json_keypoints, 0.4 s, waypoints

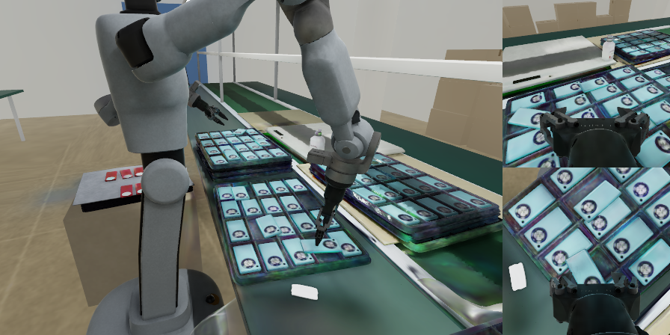R 401 -364 42, -12 11 -99, 68 73 0, 80. L 308 470 181, 76 -30 -57, -38 -93 -2, 102. Camera 32 -954 523, 25 89 -38, 96 -28 0
{"right": {"points": [415.6, -377.4, 160.3, 366.7, -400.6, 42.2, 434.5, -327.6, 41.9]}, "left": {"points": [216.6, 505.2, 249.3, 285.5, 413.2, 179.3, 331.2, 526.0, 181.9]}}

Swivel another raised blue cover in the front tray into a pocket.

{"right": {"points": [412.0, -387.9, 156.5, 364.0, -412.5, 38.3, 427.5, -335.8, 38.5]}}
